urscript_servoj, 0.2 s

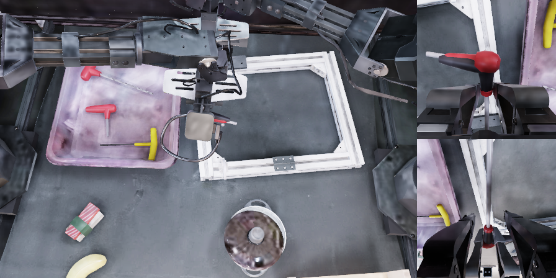R joints -29 37 -36 9 93 61, 205 -1 132, -19 0 -98, 1 -100 0, 35. L joints 14 28 -15 7 77 103, 146 0 113, 12 2 -99, 2 100 3, 16. Camera -232 -25 778, 40 2 -92, 5 -100 0
servoj([-0.5022, 0.6388, -0.6232, 0.1538, 1.6256, 1.0673]) # right
rq_move(114) # right
servoj([0.2454, 0.4909, -0.2680, 0.1187, 1.3370, 1.7925]) # left
rq_move(192) # left

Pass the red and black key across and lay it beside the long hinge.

servoj([-0.4917, 0.6262, -0.5896, 0.1544, 1.6029, 1.0746]) # right
rq_move(145) # right
servoj([0.2504, 0.4807, -0.2827, 0.1212, 1.3330, 1.7964]) # left
rq_move(255) # left
